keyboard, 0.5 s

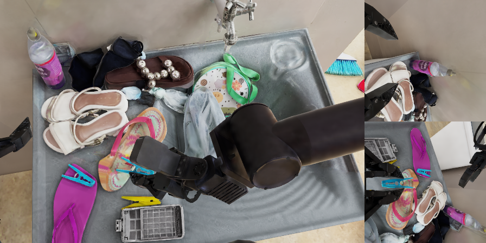R -100 661 140, -64 74 23, 32 -1 95, 24. L -405 634 259, 7 57 82, 100 1 -9, 103. Camera 769, 0 93 36, 100 0 0

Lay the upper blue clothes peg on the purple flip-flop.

R> a37 f8 s34 q3 x17
